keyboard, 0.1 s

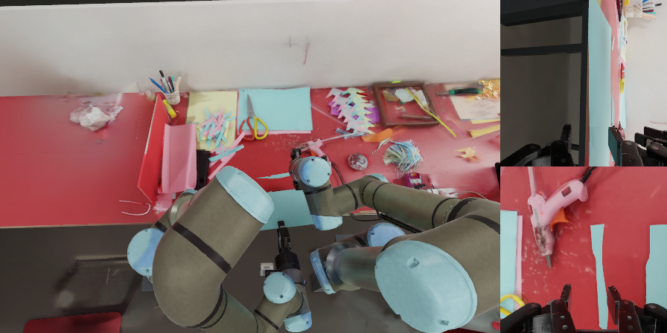R 144 945 478, -4 88 47, 8 47 -88, 42. L 95 1015 284, -8 34 94, -3 -94 34, 43. Camera 1017, -1 89 46, 100 1 0

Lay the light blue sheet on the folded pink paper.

R> d2 r4 w1 z3 L> r3 w4
